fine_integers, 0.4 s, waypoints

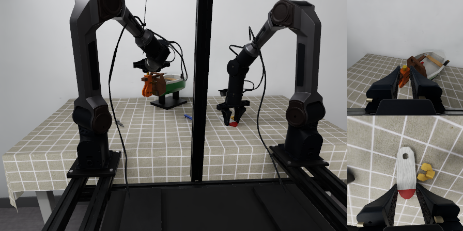R 257 -179 13, 2 0 -100, 30 -95 1, 41. L 402 153 210, 92 19 -35, 20 -98 -1, 22. Camera -560 126 375, 92 -8 -37, -8 -100 0
25745,-17929,1305,30996,4751,228,4132,40247,15315,20975,-24769,-2379,-17144,2175

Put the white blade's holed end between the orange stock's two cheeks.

25406,-17663,2938,31157,3745,170,0,40248,15315,20975,-24769,-2380,-17144,2171
